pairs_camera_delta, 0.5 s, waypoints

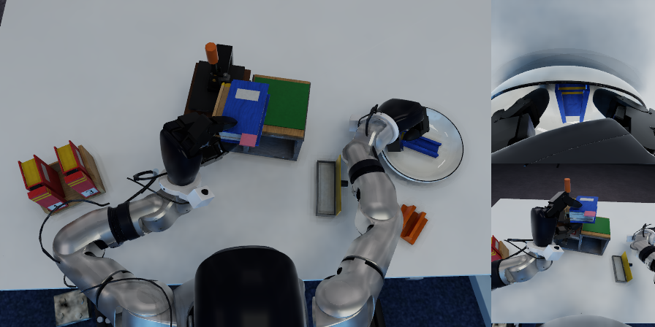R 352 -60 909, 48 48 73, 38 -87 32, 48, tips -15 54 131, -16 111 128, -49 43 59. L -22 -55 656, 85 -50 18, -10 -49 -87, 31, tips 8 62 127, 9 102 134, 46 40 57. Camera 849, 0 -36 -93

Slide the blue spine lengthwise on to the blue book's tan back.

R: position x=+2 y=-2 z=-2 rotation rx=-0.2 ry=+1.3 rz=-1.1 grip=-38 thumb thumb_x=+1 thumb_y=+4 thumb_z=+0 index index_x=+1 index_y=-3 index_z=+0 | L: position x=+0 y=+0 z=+0 rotation rx=+0.0 ry=-0.1 rz=+0.0 grip=-31 thumb thumb_x=+0 thumb_y=+0 thumb_z=+0 index index_x=+0 index_y=+0 index_z=+0
